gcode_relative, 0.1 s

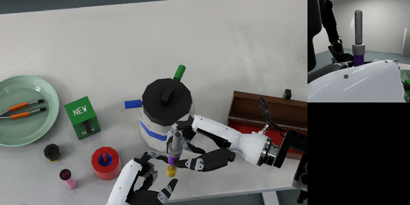R 317 12 229, -37 92 9, 93 37 1, 17, tips -26 119 184, -32 163 205, -38 125 157, -59 130 148, -79 136 140. L 317 9 141, 15 -99 4, 99 15 0, 33, tips 10 114 196, 11 181 203, 23 127 151, 45 133 145, 66 138 140. Camera 82 64 888, 47 -4 -88, -8 -100 0

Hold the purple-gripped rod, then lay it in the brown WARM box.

T1 G91 G1 X0.0 Y0.0 Z0.0 A0.0 B0.0 C0.0 S0.3
T2 G91 G1 X-0.6 Y2.0 Z-0.5 A0.0 B0.1 C0.1 S39.8
